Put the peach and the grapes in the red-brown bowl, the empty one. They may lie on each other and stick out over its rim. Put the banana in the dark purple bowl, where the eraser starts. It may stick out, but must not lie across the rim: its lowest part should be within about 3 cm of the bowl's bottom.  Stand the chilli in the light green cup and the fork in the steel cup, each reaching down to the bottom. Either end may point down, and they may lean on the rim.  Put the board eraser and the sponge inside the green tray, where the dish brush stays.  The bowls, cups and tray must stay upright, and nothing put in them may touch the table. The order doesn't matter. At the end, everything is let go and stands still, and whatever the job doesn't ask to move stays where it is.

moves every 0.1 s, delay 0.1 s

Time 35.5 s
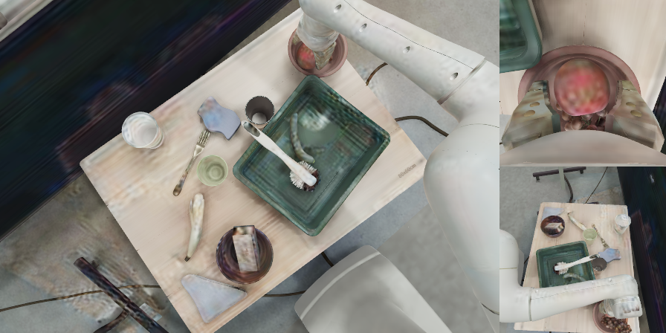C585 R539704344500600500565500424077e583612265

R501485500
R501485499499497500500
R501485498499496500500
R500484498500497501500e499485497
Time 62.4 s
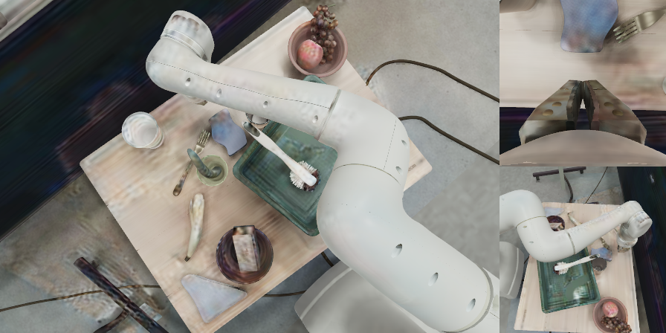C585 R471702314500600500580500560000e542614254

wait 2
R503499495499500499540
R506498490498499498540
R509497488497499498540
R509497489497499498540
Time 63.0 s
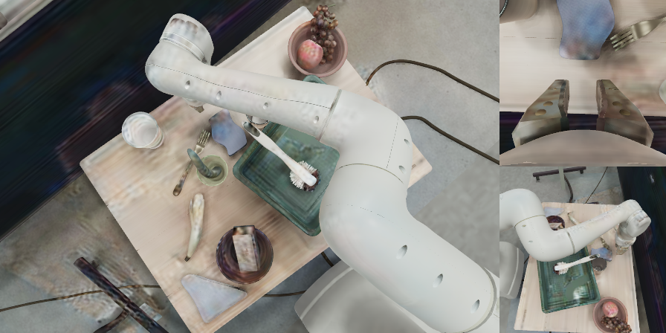C585 R472702310503600497579500561044e543612254

R507497493498500499540
R506499492499500499538e502487499
R508501490498500498521e502486498
R509501490498499497507
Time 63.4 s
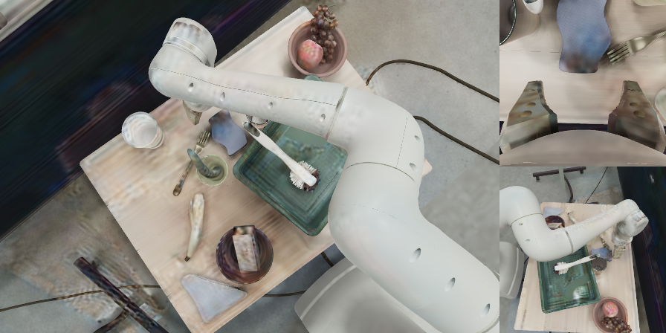C585 R476702306505600494579500562096e544608254

R507501488498499498500
R505501491
R505503494498499499500
R507506493498499498500
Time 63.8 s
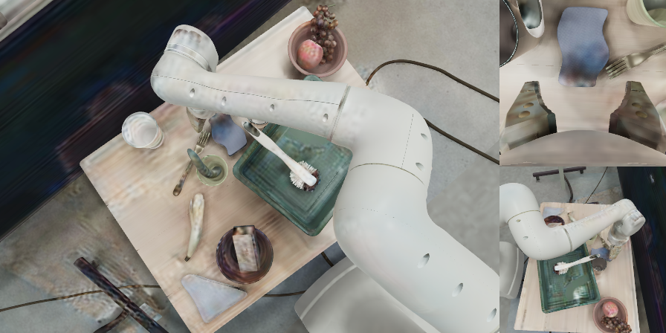C585 R477702302507599492578500563097e545605253

R508509490497499498500e498496499
R508509489497499498500e498495498
R505504495
R503507495499499498500
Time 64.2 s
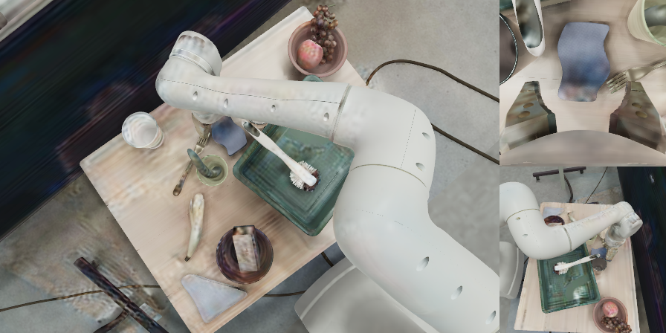C585 R480706298510599488577500564097e545605253

R503510494498500498500
R504514492497499498500
R505514493497499498500
R503509495
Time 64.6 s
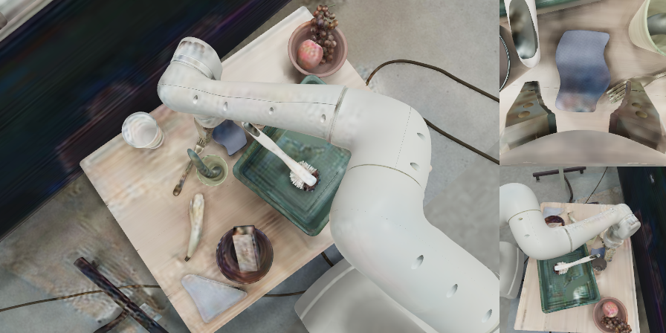C585 R482710296513598485577500564097e544606253

R502510496498500499500e492503498
R502512496498499498500e491505497
R504516497498499497500
R502514496
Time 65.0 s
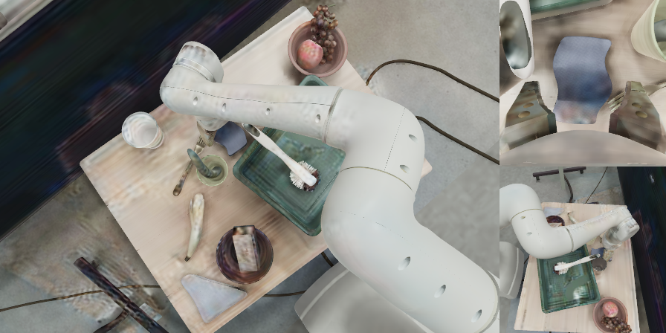C585 R483714294515597482576500565097e542609253

R502514498
R502515498
R502512498
R502510499e495502498
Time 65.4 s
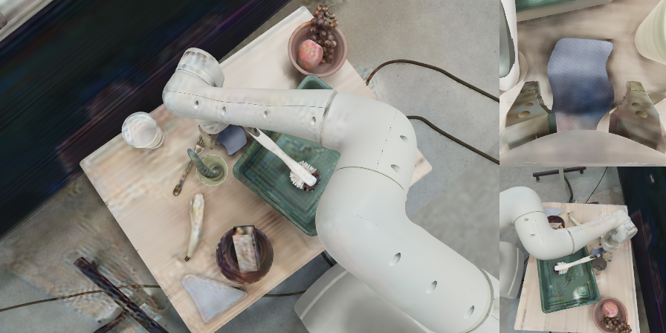C585 R483719293515597482576500565097e541611253

R502510500e495502498
R502508499500499499460
R501504499500499499460
R500501500500500500460
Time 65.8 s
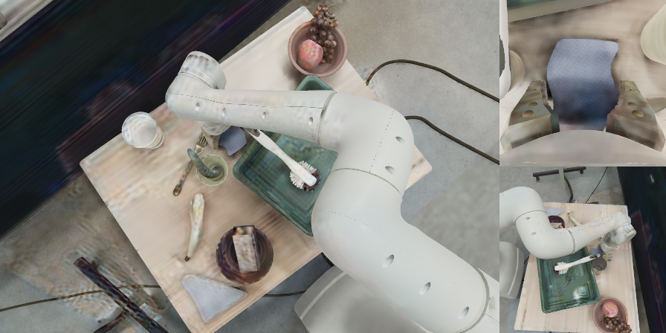C585 R484721293516597482576500565073e540612253

R500501500500500500460
R500501500500500500460
R500501500500500500460
R499496501
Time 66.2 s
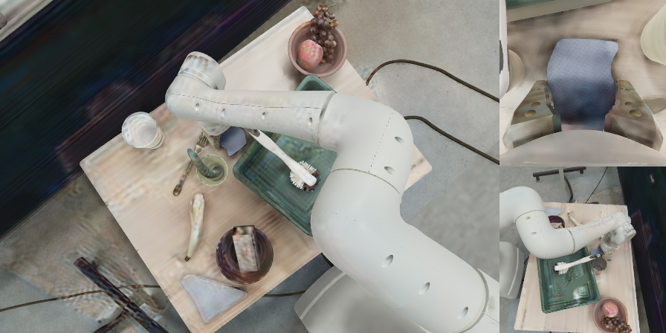C585 R484721293516597482576500565073e540612253

R498490502
R497485504500499500490
R495484505501498500490
R495485504501497501490
R495484504500497501490
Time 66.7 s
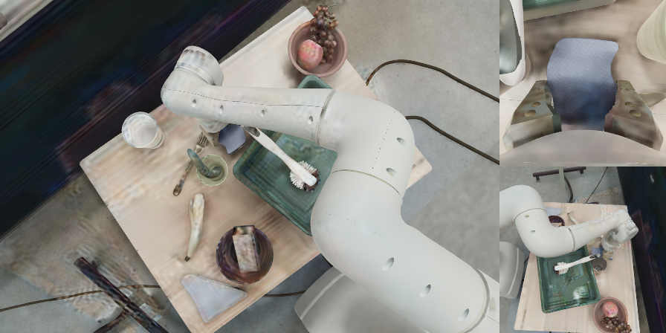C585 R483716294516597482574500567073e540610252

R497484504500497500490
R496485504501496500490
R495484504501495501490e494489494
R495483505501496501490e494488494
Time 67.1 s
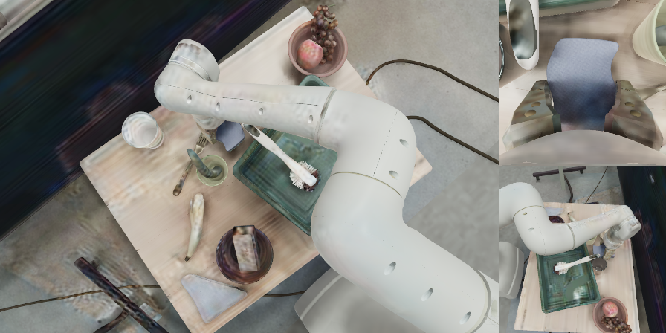C585 R482710296516597483571501571073e539608251

R496484505501496500490
R497485503501495500490
R496484503501495501490
R497487503501497500490
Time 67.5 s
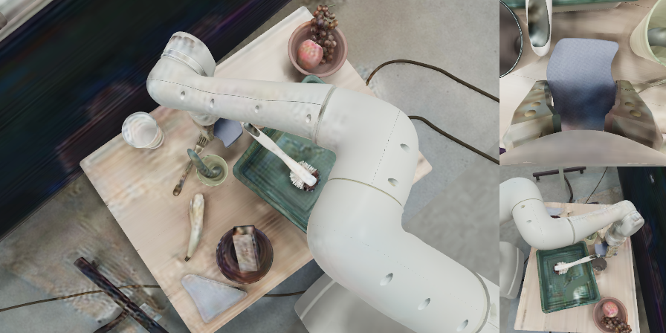C585 R481704297517597485566500575073e538605250

R497488503501497500490
R496486504500496501490
R496484504500496501490
R496484505501496501490e492490493
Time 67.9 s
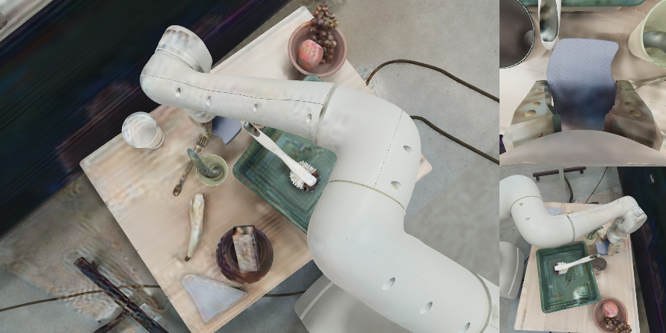C585 R480699298517597486562500578073e537603249

R496484504501496500490e491489492
R496483504502496500490
R495485503501496500490
R496484504501496500490
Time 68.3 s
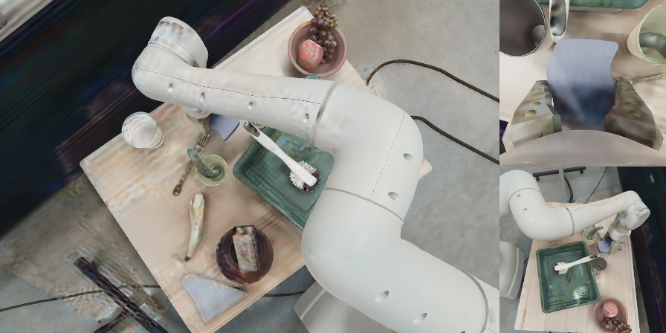C585 R479694300518598488558500581073e535600247

R497491502
R498496501
R499498501
hold
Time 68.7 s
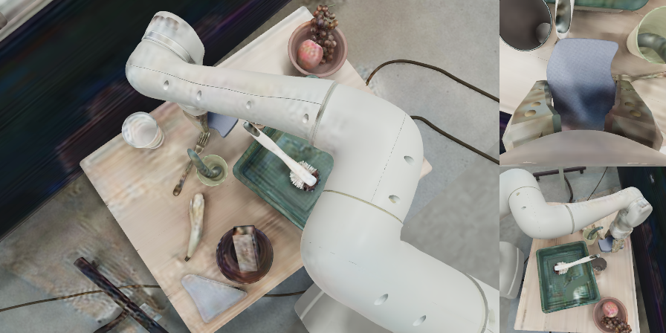C585 R478691300518598489556499583073e535599247

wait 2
R505498500500497500490
R511495500500494500490
R514493500500494500490
R515492501500494501490
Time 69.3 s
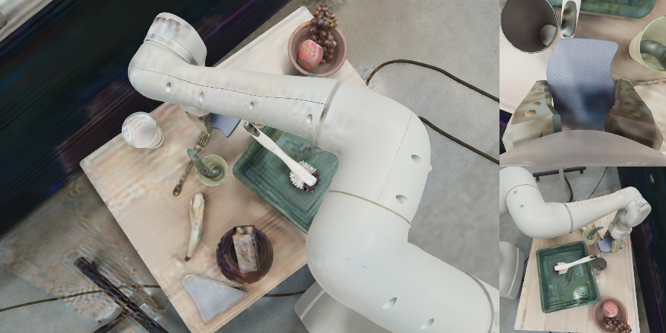C585 R481690300519598490550499586073e537596246

R513493500500495501490
R514493501500495500490e506482495
R514494501500494500490e505482495
R515493500500494500490
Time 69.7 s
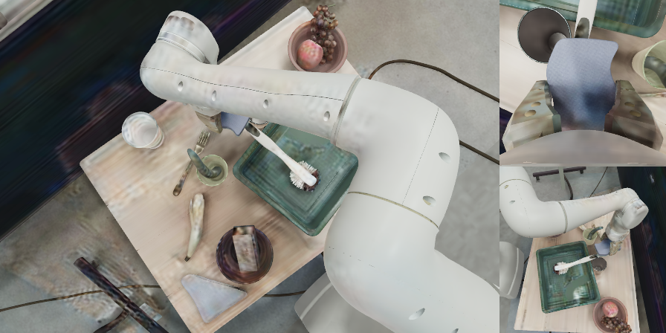C585 R486688300519598491544500590073e540590246

R514493500500494500490
R514494501500495500490
R514495500500495500490
R515495500500494500490
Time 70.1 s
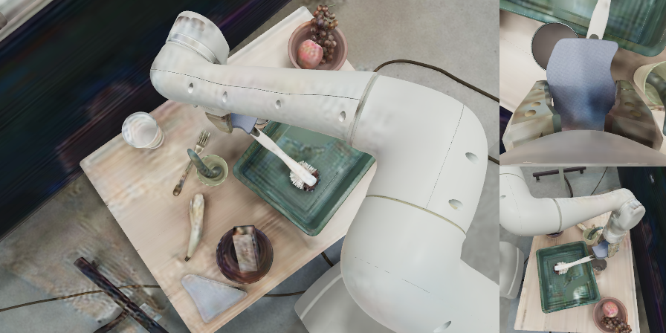C585 R491686300521598493536500593073e544584245

R515495501500494500490
R515495501500495500490
R514495500500495501490
R514495500500495501490
